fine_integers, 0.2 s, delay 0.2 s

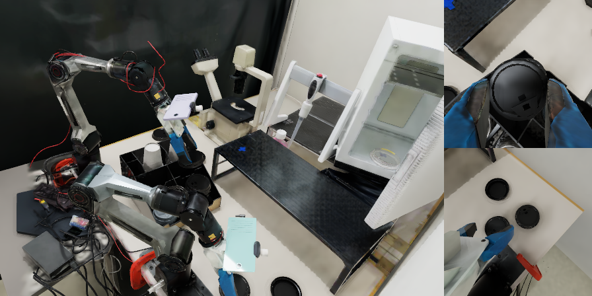R 108 -410 54, 35 -42 -84, -76 -65 1, 95. L 221 -34 200, 35 -46 -82, -78 -63 2, 72. Camera -299 -654 847, 59 54 -60, 74 -67 12
10776,-41003,5388,25366,-11720,7506,9535,22111,-3395,19994,24935,-11756,7797,7244

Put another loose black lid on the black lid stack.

10880,-40936,2869,26184,-12155,6074,9600,22276,-7526,17458,25014,-12631,7070,6734
